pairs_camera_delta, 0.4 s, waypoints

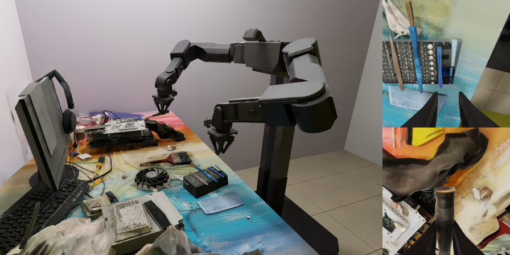R -157 -84 1289, -10 89 45, 80 34 -49, 18. L 115 95 941, -5 91 40, 82 -19 54, 25. Camera 548, 0 -94 -34

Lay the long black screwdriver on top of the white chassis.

R: position x=-70 y=-54 z=+6 rotation rx=+0.3 ry=-8.9 rz=+0.9 grip=-18 | L: position x=-1 y=-1 z=-1 rotation rx=+0.0 ry=-0.4 rz=+0.0 grip=+1
